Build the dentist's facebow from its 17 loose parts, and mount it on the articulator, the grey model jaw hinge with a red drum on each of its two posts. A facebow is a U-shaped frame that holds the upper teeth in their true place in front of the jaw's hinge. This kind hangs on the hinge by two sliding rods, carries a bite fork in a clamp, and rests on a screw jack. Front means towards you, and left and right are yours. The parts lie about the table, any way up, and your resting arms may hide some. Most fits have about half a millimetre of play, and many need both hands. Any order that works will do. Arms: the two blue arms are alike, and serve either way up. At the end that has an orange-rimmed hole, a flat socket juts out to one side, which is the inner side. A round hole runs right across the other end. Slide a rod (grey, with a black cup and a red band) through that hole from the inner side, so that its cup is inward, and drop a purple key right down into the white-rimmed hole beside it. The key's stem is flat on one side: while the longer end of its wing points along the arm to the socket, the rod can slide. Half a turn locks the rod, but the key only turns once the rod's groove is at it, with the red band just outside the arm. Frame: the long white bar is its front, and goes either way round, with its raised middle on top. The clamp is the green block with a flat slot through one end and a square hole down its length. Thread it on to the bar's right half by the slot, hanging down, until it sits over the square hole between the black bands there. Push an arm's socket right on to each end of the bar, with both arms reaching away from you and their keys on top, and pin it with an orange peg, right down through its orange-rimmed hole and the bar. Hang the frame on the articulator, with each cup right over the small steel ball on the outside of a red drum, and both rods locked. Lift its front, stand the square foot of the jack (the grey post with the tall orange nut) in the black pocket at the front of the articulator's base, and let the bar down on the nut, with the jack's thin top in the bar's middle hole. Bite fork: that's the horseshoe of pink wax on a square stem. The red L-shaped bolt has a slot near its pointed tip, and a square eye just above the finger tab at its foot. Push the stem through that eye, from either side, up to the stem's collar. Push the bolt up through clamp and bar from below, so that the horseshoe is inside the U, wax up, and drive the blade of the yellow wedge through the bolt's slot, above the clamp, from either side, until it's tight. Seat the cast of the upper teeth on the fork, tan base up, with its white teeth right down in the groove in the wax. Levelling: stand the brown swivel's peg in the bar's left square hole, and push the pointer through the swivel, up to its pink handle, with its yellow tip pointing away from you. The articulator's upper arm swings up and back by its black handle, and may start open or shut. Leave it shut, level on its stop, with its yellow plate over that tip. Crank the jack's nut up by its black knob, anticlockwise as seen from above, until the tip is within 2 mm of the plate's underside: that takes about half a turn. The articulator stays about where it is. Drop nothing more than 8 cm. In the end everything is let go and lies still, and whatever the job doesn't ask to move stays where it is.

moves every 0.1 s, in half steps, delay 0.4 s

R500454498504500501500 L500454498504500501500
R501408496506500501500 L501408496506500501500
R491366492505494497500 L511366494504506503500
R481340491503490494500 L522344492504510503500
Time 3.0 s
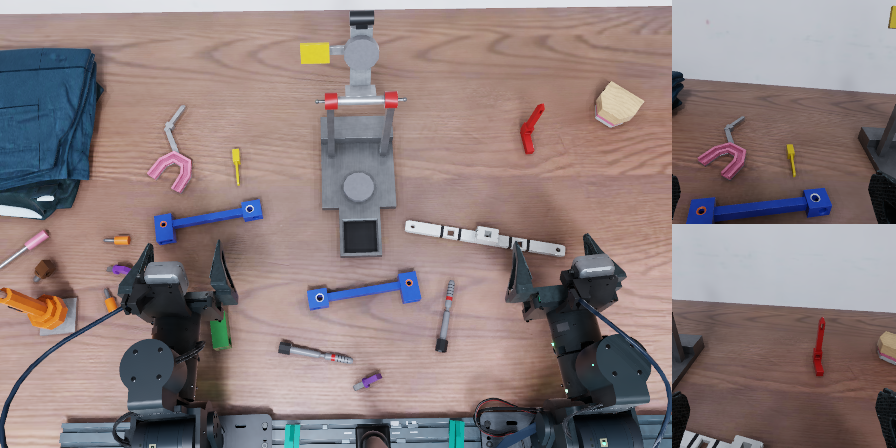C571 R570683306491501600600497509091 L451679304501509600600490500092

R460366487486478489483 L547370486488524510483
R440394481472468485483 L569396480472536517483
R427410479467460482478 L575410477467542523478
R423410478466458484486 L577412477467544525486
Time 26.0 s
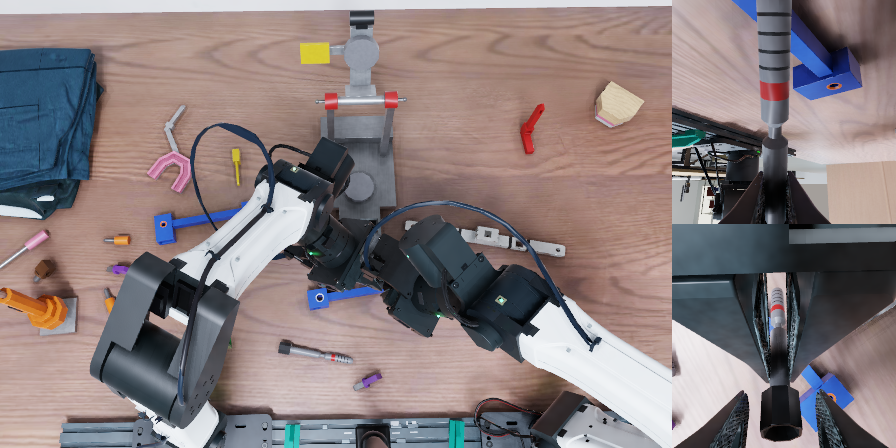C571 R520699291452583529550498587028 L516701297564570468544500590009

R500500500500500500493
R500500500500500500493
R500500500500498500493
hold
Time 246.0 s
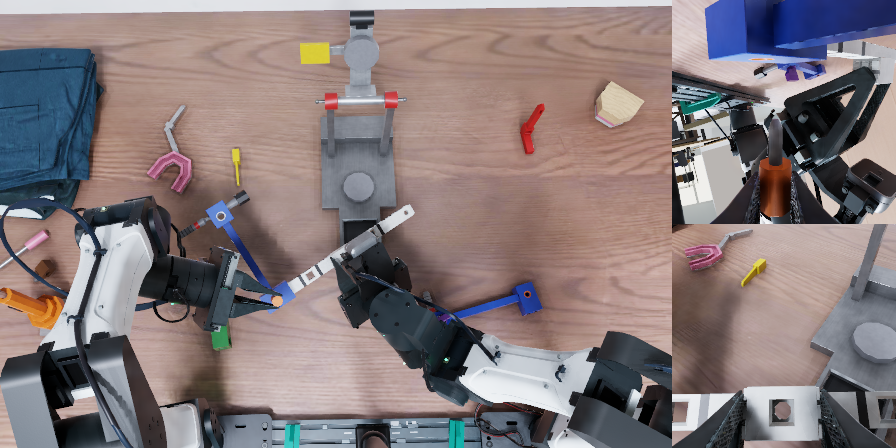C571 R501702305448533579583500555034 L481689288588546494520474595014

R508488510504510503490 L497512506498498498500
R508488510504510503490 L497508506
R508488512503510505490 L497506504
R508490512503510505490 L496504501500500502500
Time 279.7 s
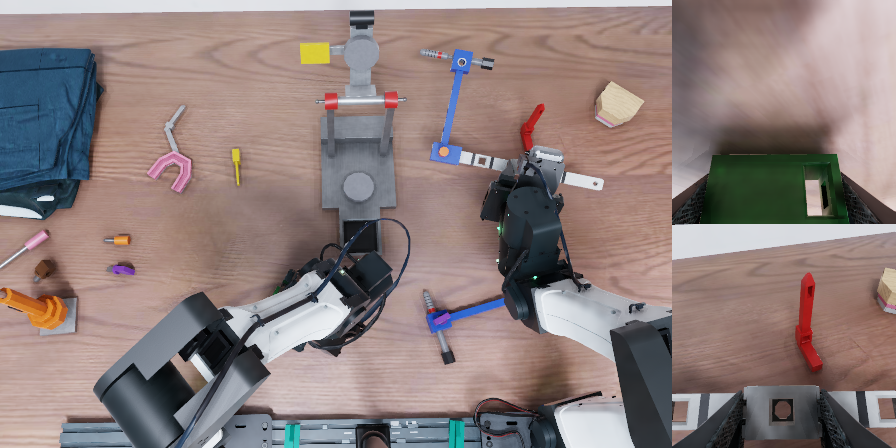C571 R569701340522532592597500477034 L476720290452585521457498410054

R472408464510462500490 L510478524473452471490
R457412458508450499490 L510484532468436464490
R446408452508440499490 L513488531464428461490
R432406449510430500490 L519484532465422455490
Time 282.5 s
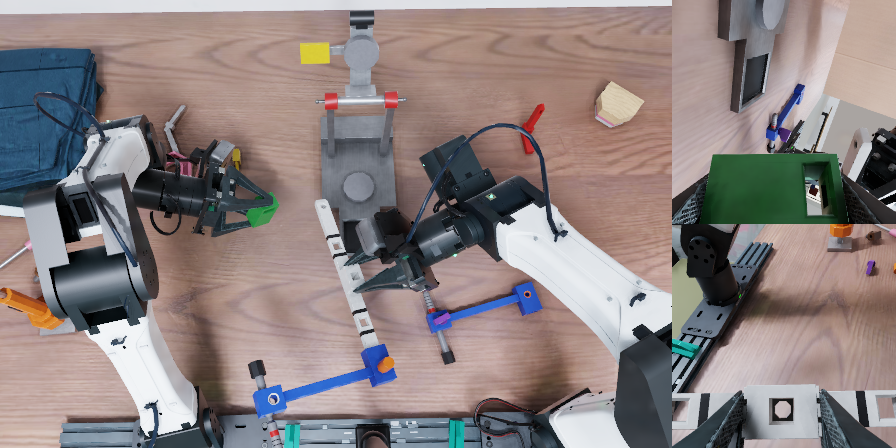C571 R504686291414535463464508593034 L474696324594535496535409522054

R487490494498490520490 L503466509507494493490
R492466490497496518490 L501482506501494494490
R494454489497498518490 L499498504497496495490
R496458489495498515490 L499498504497496495490
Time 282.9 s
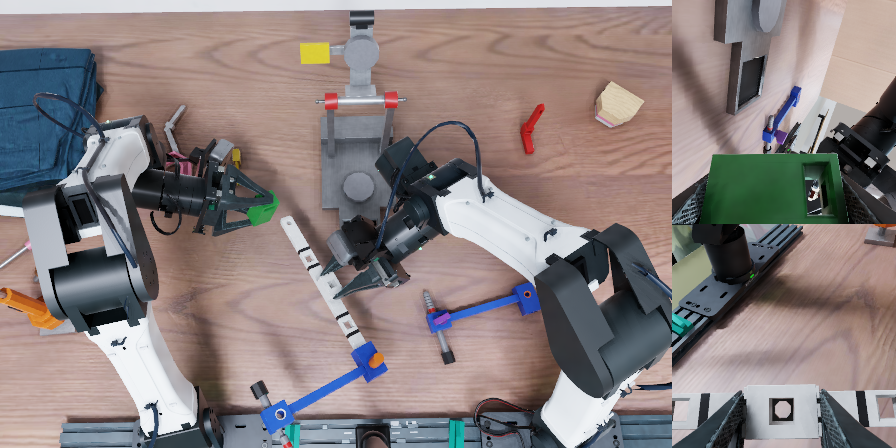C571 R499697292420535451450505586034 L474696325594534496534409522054

R496458489493498515490 L499496504497496495490
R496460489493498515490 L499496504497496495490
R494460491495498517490 L499496504497496495490
R496462489495498517490 L499496504497496495490
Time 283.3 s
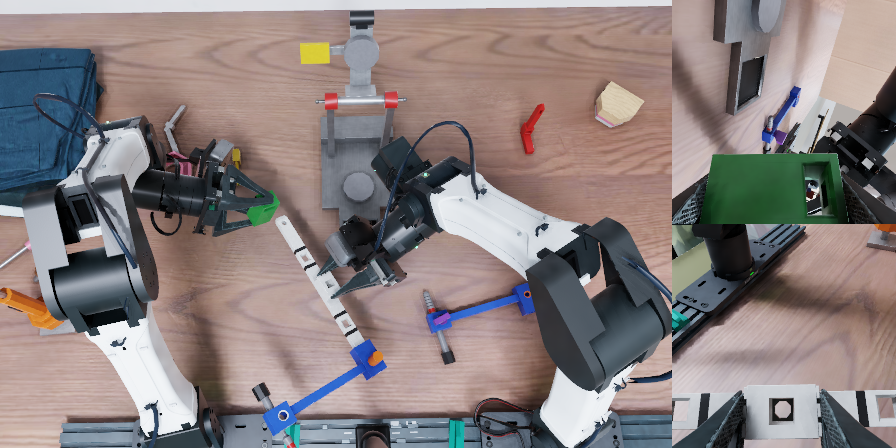C571 R498697292420534451449502586034 L474696325594534496534409522054

R496462489495498517490 L499496504497496495490
R496462489495498515490 L499496504
R496462489495498515490 L501496504
R496462489495498515490 L501496504
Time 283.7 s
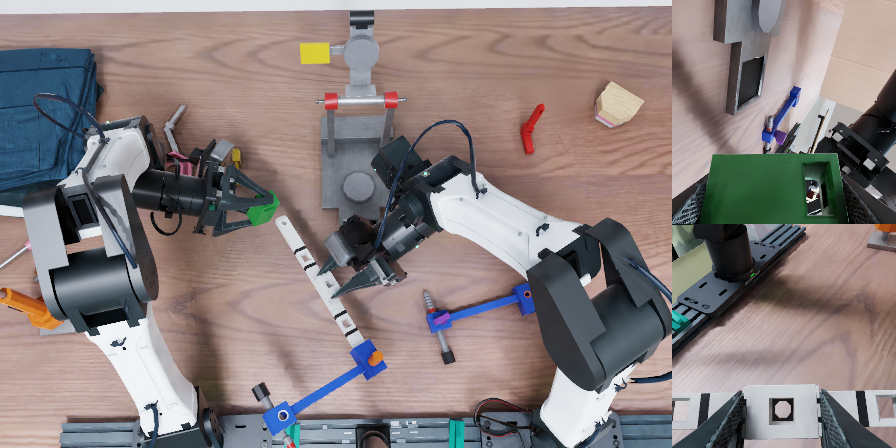C571 R498697292420534451449503586034 L474696325594534497534409523054

R496462489495498515490 L501494504
R496462489495498515490 L501494504
R496462489495498515490 L501494504
R495466493497500516490 L501496504
R495474495498500512490 L501494504
R497486495497500508490 L501496504
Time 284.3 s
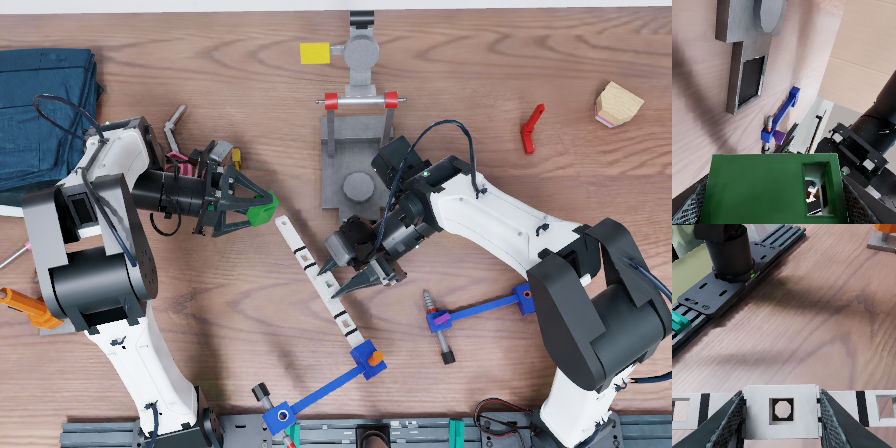C571 R498696292420533451449503586034 L474696324594534497534409524054

R499496496 L501496504
R501500496 L501496504
R501500496 L501496504
R501500496 L501496504
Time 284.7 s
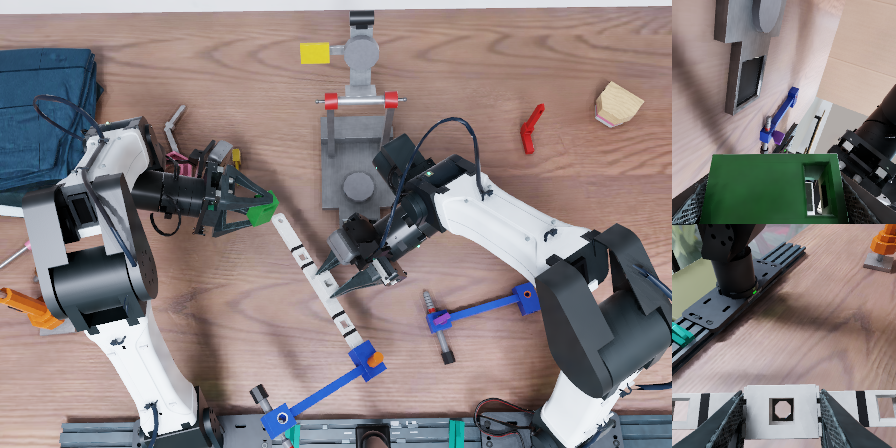C571 R498692291418529450448500585034 L474696325594533497533409524054

R501502496 L501496504
R501502496 L501496504
R501502496
R501502496
R501502496
R501502496
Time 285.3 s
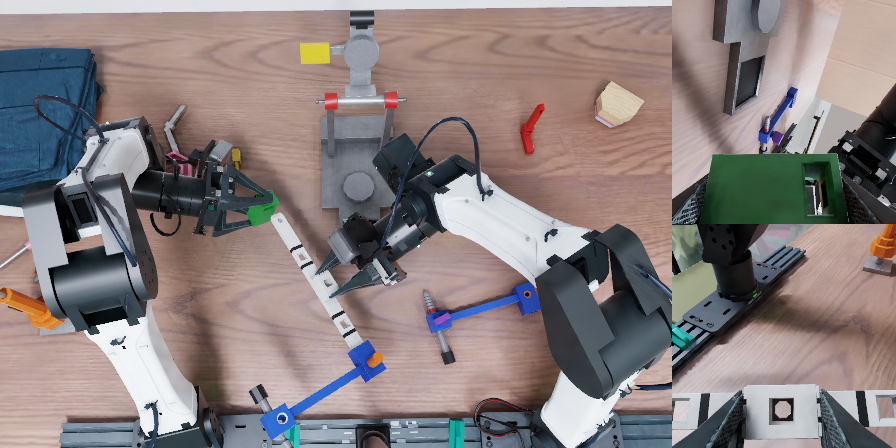C571 R498692291418529450448500585034 L474696325594533497532409525054

R501504496
R501504496 L509482494508502503490
R503506494 L517466487515504507490
R503506494 L519468483515504505490
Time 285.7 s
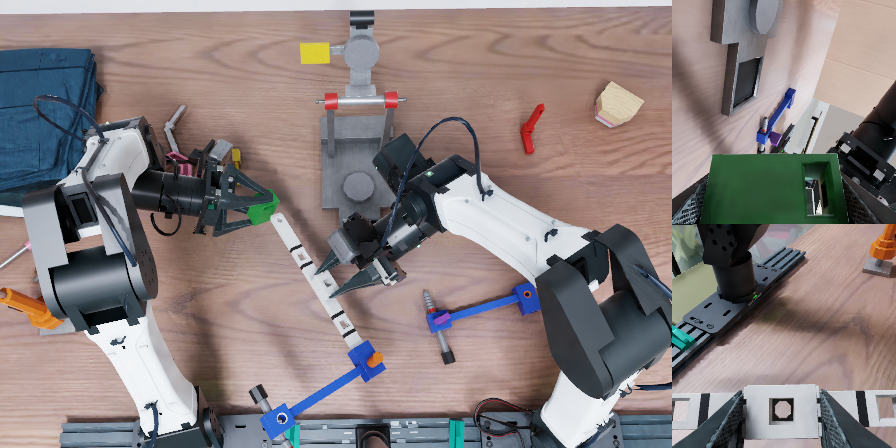C571 R497692291418528450448500585034 L474696325595532498532408525054

R503506494 L518470479513504504490
R503506494 L518482479508504503490
R503506496 L516490480506504503490
R503504496 L513488484506504503490
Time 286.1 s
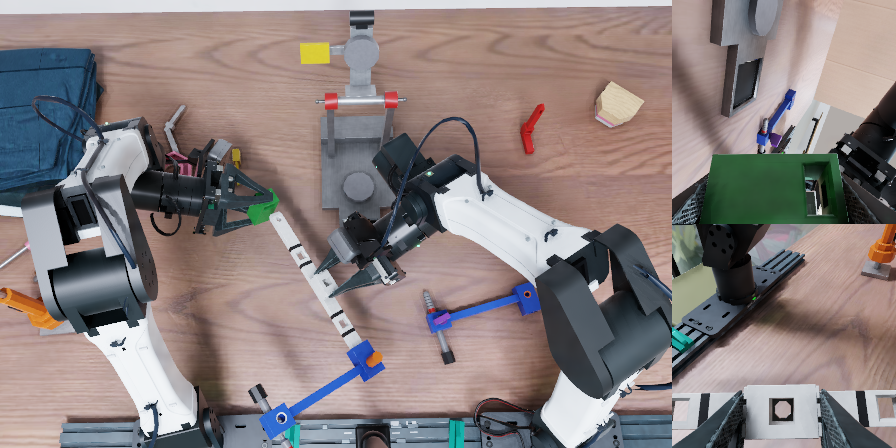C571 R497691291418527450448499585034 L474694325594533499533408523054

R502504498 L510486488508504501490
R500504498 L506496491504502501490
R502504498 L499508492498500500490
R502504498 L499508492
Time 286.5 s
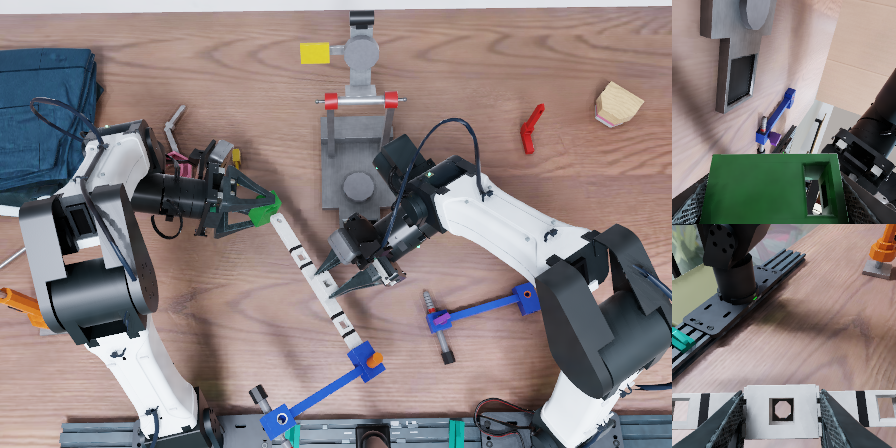C571 R497692291418527450448500585034 L475694323594534499533408522054

R502504498 L501506492
R502504498 L504506491
R502504498 L504506491
R500504498 L504506491
L504506491
L504506491
L504506491
L503504492
L503502496
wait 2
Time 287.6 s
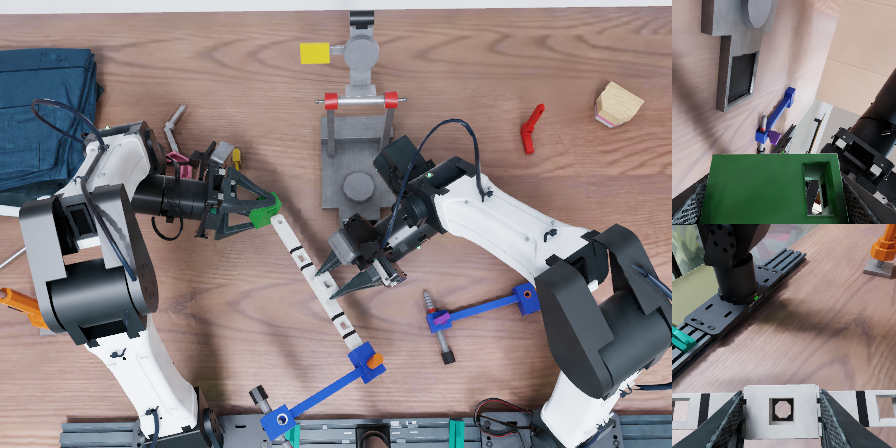C571 R498692291418527450448501586034 L476694323594533499533408524054

L507492497508504503490
L513484496513506504490
L509486496511504504490
L509486496509504504490
L507482497509504504490
L506482499511504504490
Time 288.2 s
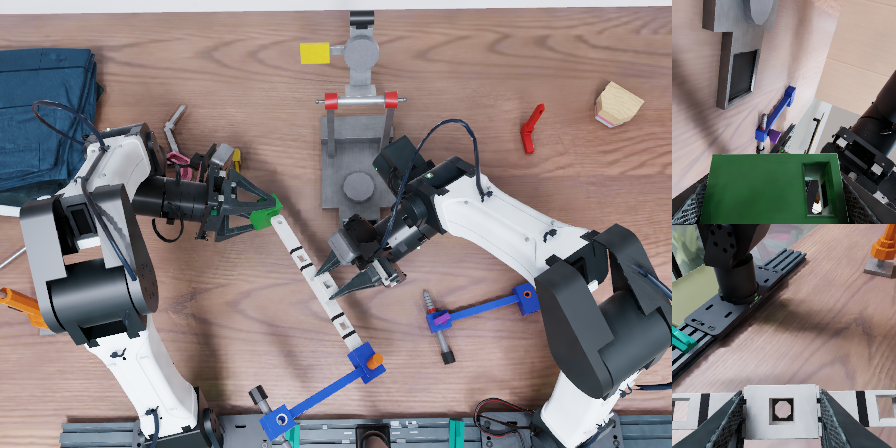C571 R498692290418527450448501586034 L476694322594533499533408524054

L506482499511504504490
L506482499511504504490
L500492498506502503490
L494502499500500502490
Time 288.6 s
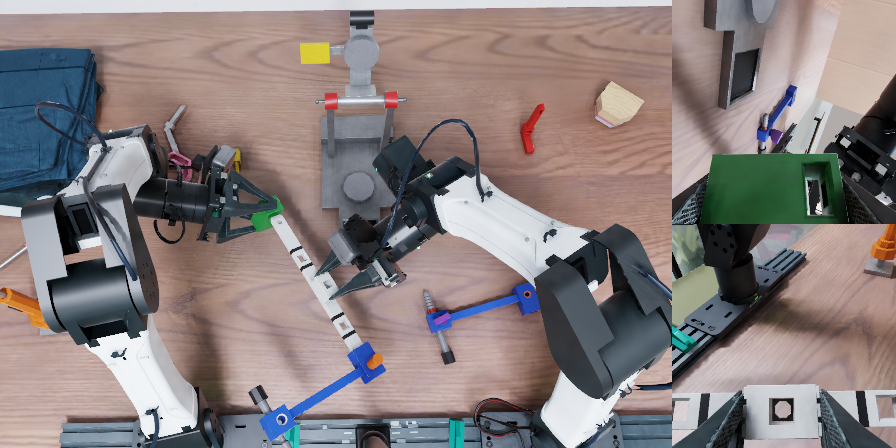C571 R498692290418527450448501586034 L476695322594534498533409523054

L494504499
L494502499
L496502497
L496502497
L496504497
L496502497
L498504498
L498502498
L496502497
L496502497
L496504497
L496502497
L496502497
L496504497
L498504498
L498504498
L496504497
L496504497
L496504497
L496504497
L496504497
L498504498
L498504498
L498504498
L496504497
L496504497
L498502498
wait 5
L507492495504502501490
L516482493510504502490
L516482489510504502490
L514480490510502502490
L518478489507502497490
L523474488505500495490
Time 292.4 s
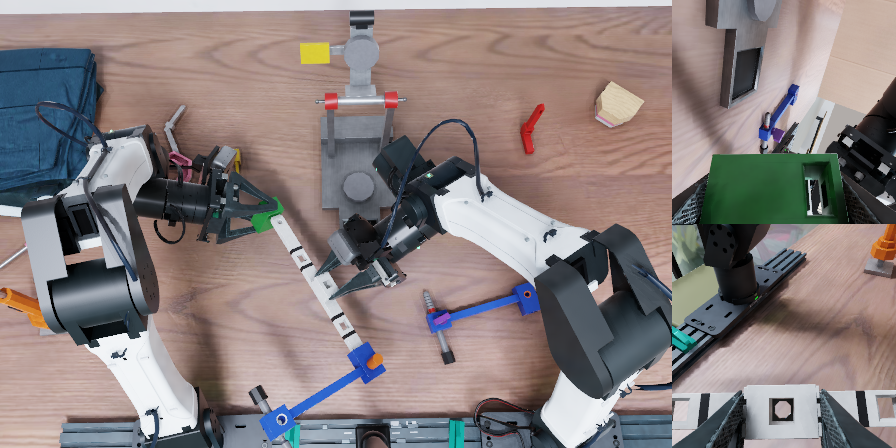C571 R497692290418527450448501585034 L476695321594534497534409524054

L522474490503500494490
R501500504 L522474490501500494490
R501500506 L514486488493498495490
R501500506 L508498487489498496490
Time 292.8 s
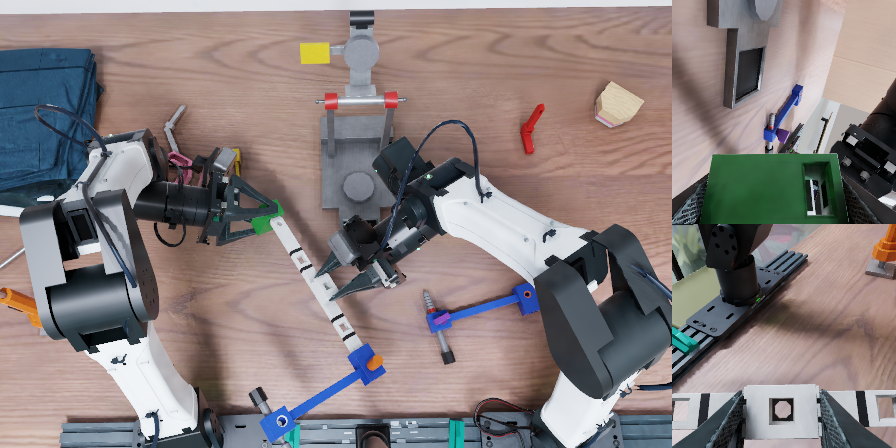C571 R497692290418526449448502585034 L476696321593536499535408519054

R501500506 L508498489489498496490
R501500508 L508496489491498496490
R501500508 L507494493492500497490
R501500508 L507494495494500497490
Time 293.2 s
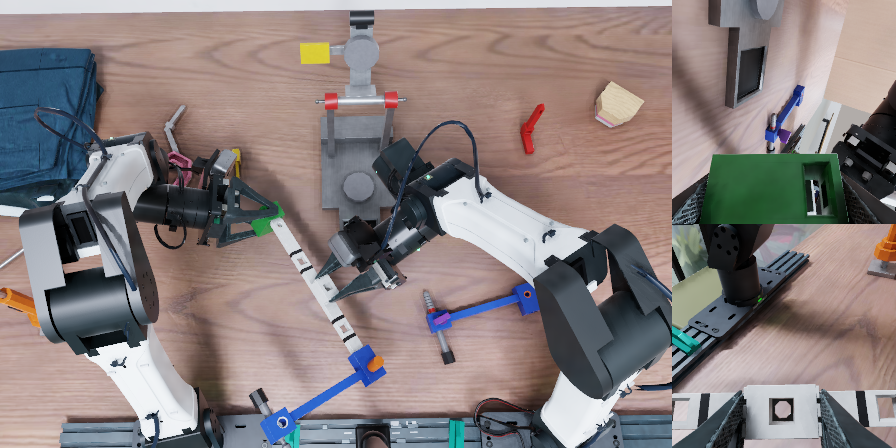C571 R498692289418526449448502585034 L476696320593536499535409520054

R501500508 L507494497
R501500508 L506494499
R501500508 L506494499
R501500506 L506496499
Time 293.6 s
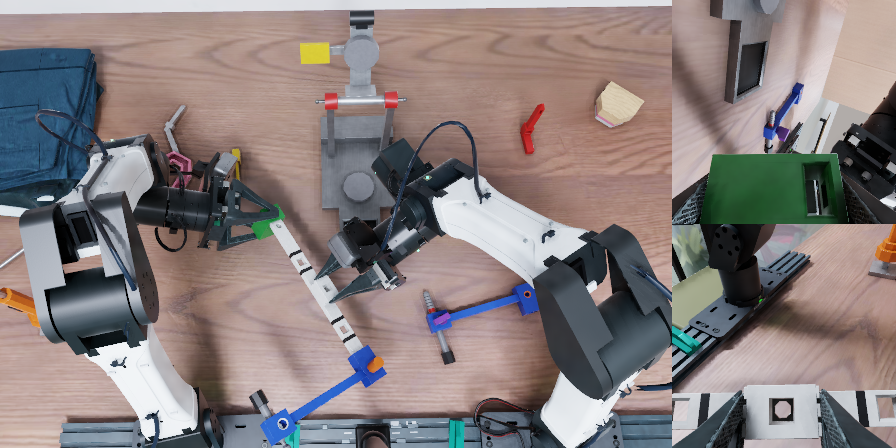C571 R497692289418526449447502585034 L476696319594535498535409522054

R501500506 L506496499
R501500506 L506496499
R501500506 L506496499
R501500506 L506496499
R501500506 L506496499
R501500504 L506496499
R499500504 L504496499
L504496503
L501496504
L499496504
L511484496509498497490
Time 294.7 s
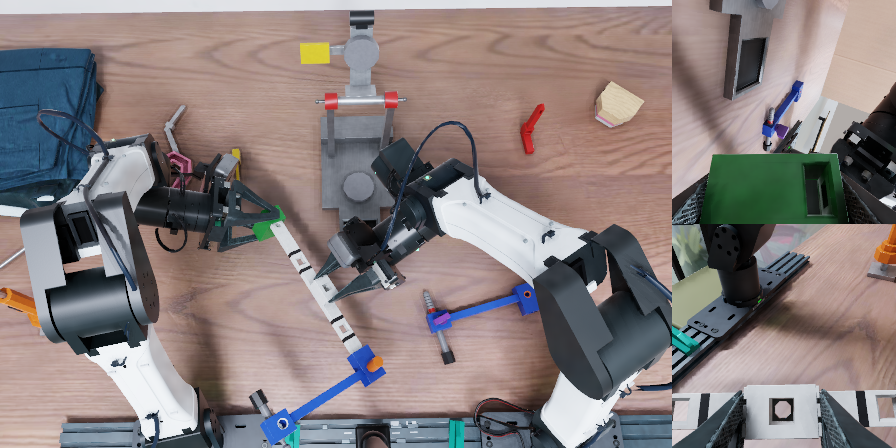C571 R497692290418526449447501585034 L477696318593535497535409524054

L523470486515498497490
L526470482515498497490
L524468478511498496490
R499502504 L529474473505500495490
R499506506 L532478467505502495490
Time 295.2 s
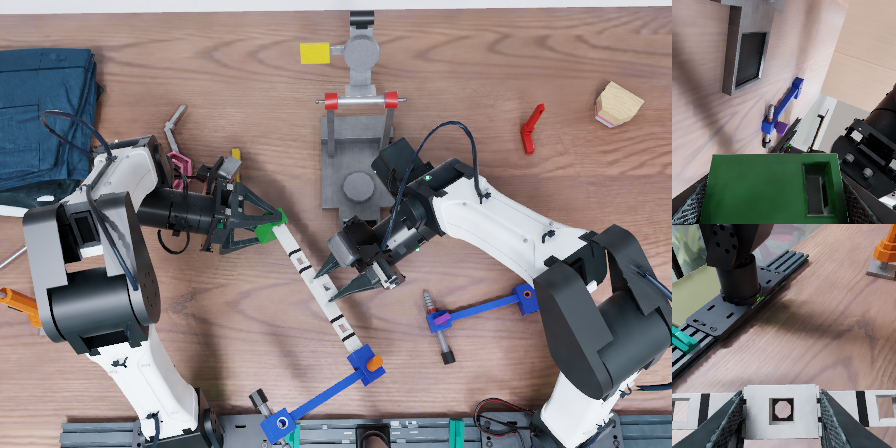C571 R497692290418527449448501585034 L478696317594535497535409523054

R497508508 L535478462505504495490
R496508509 L539478454505508495490
R494508511 L544480449503510492490
R494508513 L548480446503510492490
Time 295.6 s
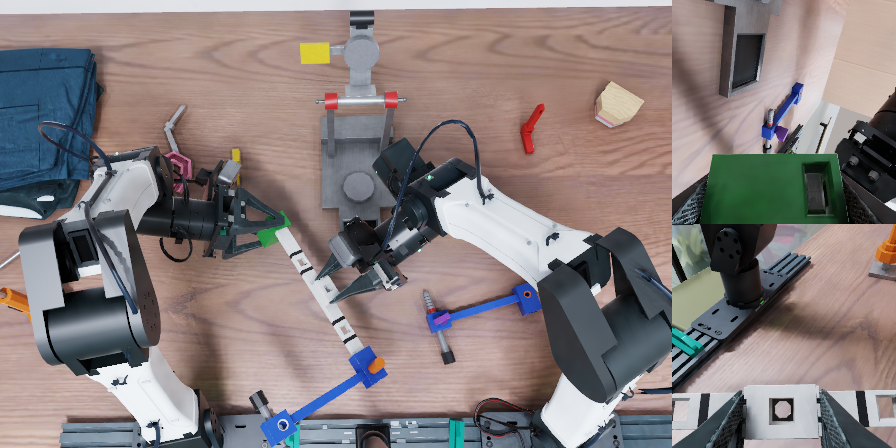C571 R498691289418526449447503585034 L479695316593536502535409522054

R493510517 L547482452503512492490
R491508519 L545480455503514492490
R490508521 L544480457503514492490
R490508521 L544480457504516491490
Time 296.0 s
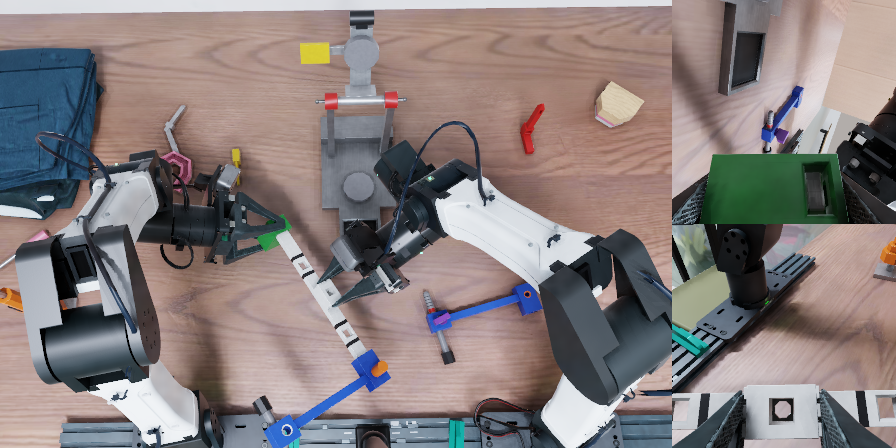C571 R499691287419526448446502584034 L479695314593537505535409522054

R490508521 L538490456497514493490
R490508521 L532502455493512495490
R490508521 L532500455493514495490
R490508523 L534500455493514495490
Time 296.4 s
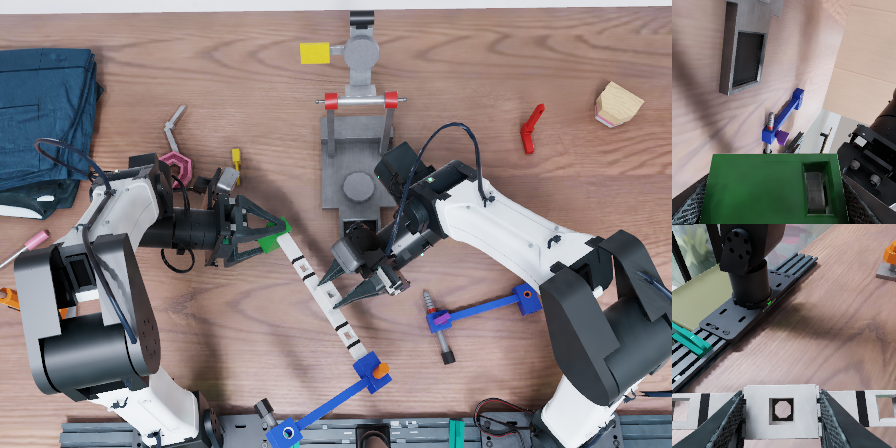C571 R499691287419526447446502584034 L479695314593537506535409522054

R490510523 L534500457493514495490
R492510523 L534500457493514495490
R492510523 L534500457495514495490
R492510523 L534500457495514495490
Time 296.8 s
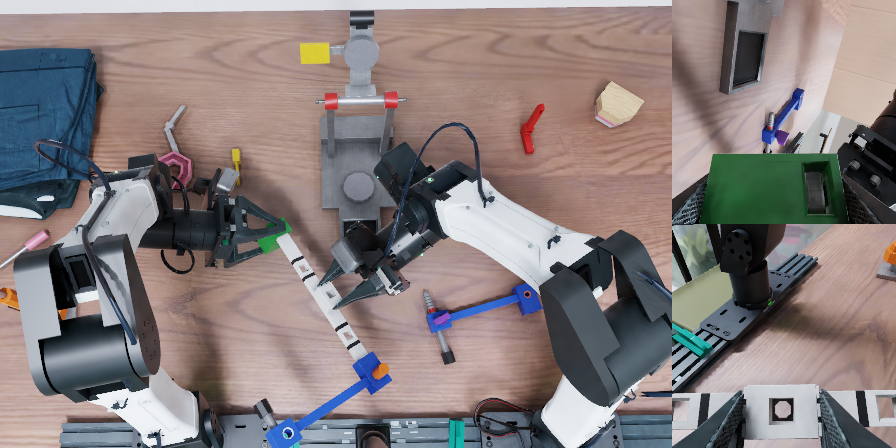C571 R499691287419526447446503584034 L479695314593537506535409522054

R492510523 L534500457495514495490
R492510523 L534500457495514495490
R492510523 L534500457493514495490
R492510523 L534500457493514495490
R492510523 L534500457495514495490
R492510523 L534500459495514495490
R492510523 L534500457495514495490
R492510523 L500500500500500500490
R492510523
R492510523 L503502494
R492510523 L505502493
R494510521 L503502494
R494510521 L500500498500500500490
R494510521 L500500500
